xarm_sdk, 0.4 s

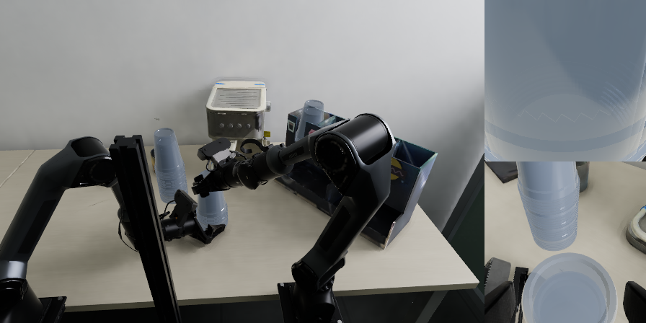R 290 -82 161, 65 48 -59, 59 -81 -1, 79. L 289 -76 15, 57 -74 -36, -79 -61 0, 89. Camera -363 -133 664, 82 -5 -56, -6 -100 0
right.set_servo_cartesian([290.3, -82.2, 160.8, -178.6, -53.9, 34.7])
right.set_gripper_position(673)
left.set_servo_cartesian([288.7, -76.1, 15.1, -179.3, -68.9, -52.8])
left.set_gripper_position(761)

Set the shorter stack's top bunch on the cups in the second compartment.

right.set_servo_cartesian([290.4, -82.1, 160.6, -178.6, -53.9, 34.7])
right.set_gripper_position(326)
left.set_gripper_position(418)
